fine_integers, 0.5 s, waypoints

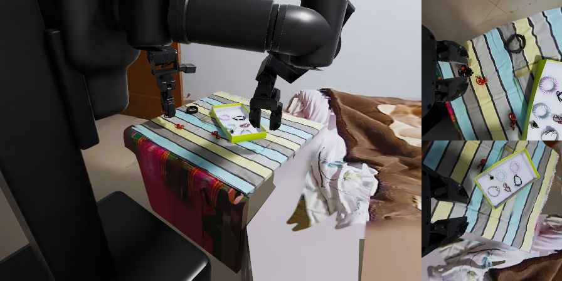R 440 -257 117, 32 12 -94, 34 -94 0, 34. L 358 161 65, 0 -1 -100, -40 -92 1, 33. Camera -368 -674 622, 65 54 -54, 64 -77 0
43989,-25675,11666,-29895,-5275,-5216,3374,35826,16105,6468,30696,-6400,-15,3272

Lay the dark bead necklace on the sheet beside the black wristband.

43989,-25675,11665,-29894,-5270,-5216,3498,42511,15961,4860,30858,-5785,91,0
